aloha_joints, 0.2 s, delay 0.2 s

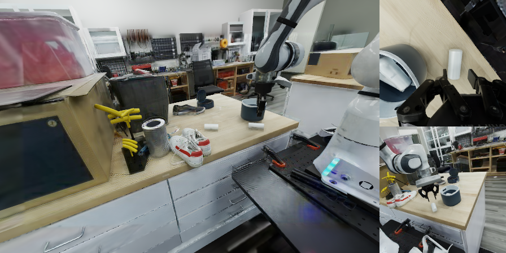R joints -3 -5 -3 -160 0 155 -54, 373 -38 91, -1 0 -100, -72 70 1, 45. Camera -99 557 407, 82 -32 -47, -41 -91 -9
[-0.054, -0.091, -0.050, -2.797, 0.007, 2.700, -0.937, 0.51]

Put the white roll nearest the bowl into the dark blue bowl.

[-0.044, -0.032, -0.040, -2.806, 0.013, 2.776, -0.901, 0.51]
